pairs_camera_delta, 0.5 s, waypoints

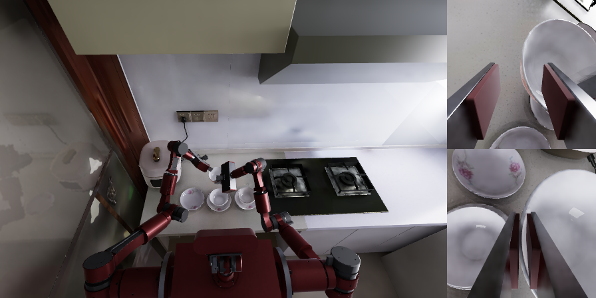R -37 195 1208, -59 36 72, -4 -91 42, 5. L -88 112 1243, 59 44 68, 52 43 -73, 34. Camera 1201, 1 -66 -75

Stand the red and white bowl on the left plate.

R: position x=+1 y=+0 z=+0 rotation rx=-0.1 ry=+0.0 rz=+0.1 grip=-5 | L: position x=+24 y=+18 z=+26 rotation rx=-0.1 ry=-0.2 rz=+0.6 grip=-34
